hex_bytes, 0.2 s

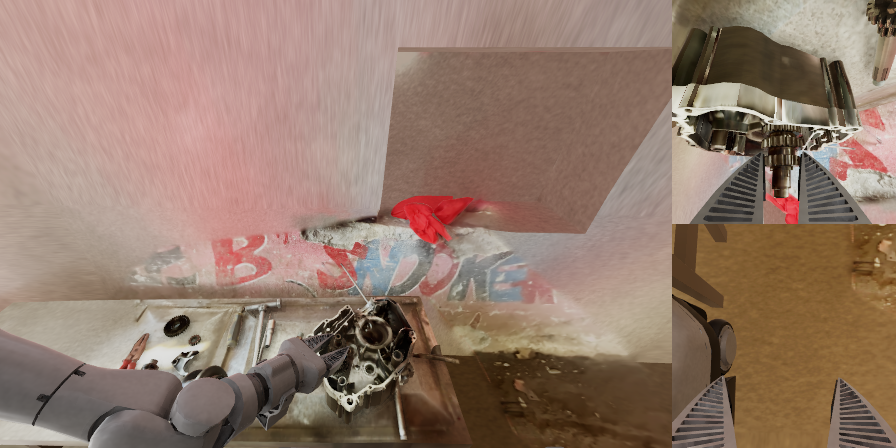R 434 841 107, 0 99 14, 100 0 -1, 119. L 2 569 345, 54 53 65, -76 -2 65, 40. Base. Camera 721, 0 54 84, 100 0 0

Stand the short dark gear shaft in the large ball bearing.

8008008008008008000228627F6833800800800C29800800800
